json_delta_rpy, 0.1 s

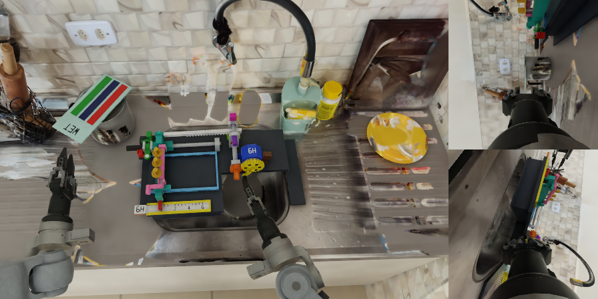R 502 -132 69, 93 34 -11, 2 26 96, 12. L 573 336 137, 100 3 1, 1 -1 -100, 38. Camera 126 -62 952, 48 -2 -88, -4 -100 0

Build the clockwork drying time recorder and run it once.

{"right": {"position": {"x": 0.0, "y": -2.6, "z": -1.6}, "grip": 0.00}, "left": {"grip": 0.38}}
